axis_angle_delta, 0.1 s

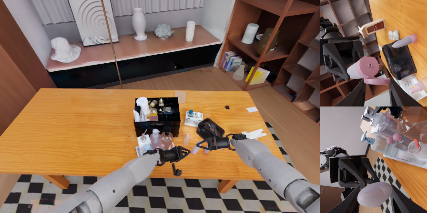R 597 -148 216, 5 96 -28, 42 -27 -87, 38. L 564 -82 192, 30 -90 -32, 18 38 -91, 30. Base. Camera 158 61 999, 68 1 -73, 0 -100 0

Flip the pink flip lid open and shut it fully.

right position: 1.0 0.1 0.9; rotation: -0.13 -0.65 0.75 1.4; gripper: 0.0
left position: 0.9 0.1 0.8; rotation: 0.51 -0.83 -0.23 1.0; gripper: 2.0
base: 0.0 0.0 0.0
